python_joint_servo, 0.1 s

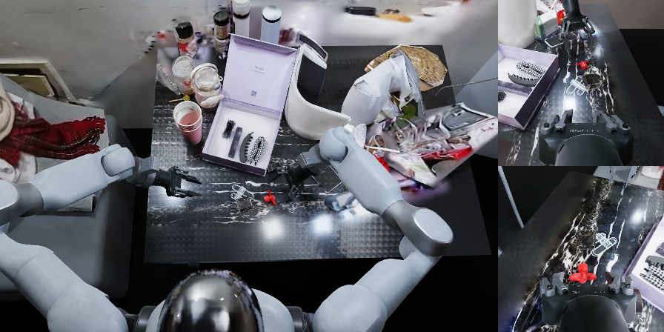R joints -11 46 -46 74 16 7 -73, 433 -141 46, -23 57 -79, 92 39 1, 76. L joints -24 -36 101 -92 -57 -5 37, 432 101 91, 1 -71 -70, -100 0 -1, 37. Camera 3 -36 1371, 37 -2 -93, 0 -100 2
right.servo_j([-0.190, 0.794, -0.805, 1.292, 0.277, 0.118, -1.279])
right.gripper.move(0.076)
left.servo_j([-0.419, -0.629, 1.759, -1.600, -0.989, -0.081, 0.641])
left.gripper.move(0.037)

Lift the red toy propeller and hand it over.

right.servo_j([-0.218, 0.823, -0.817, 1.250, 0.262, 0.143, -1.252])
